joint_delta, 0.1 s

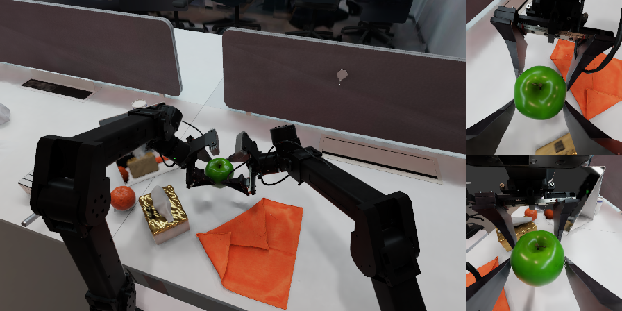R joints 37 141 120 -18 -58 -37, 389 183 120, -20 92 -35, 98 21 -1, 78. L joints 8 98 75 -50 40 67, 375 226 116, 25 -63 -74, -92 -39 2, 76. Camera -72 19 697, 66 21 -73, 30 -95 0

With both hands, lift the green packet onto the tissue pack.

R534498496517519526482 L548462466456527557484
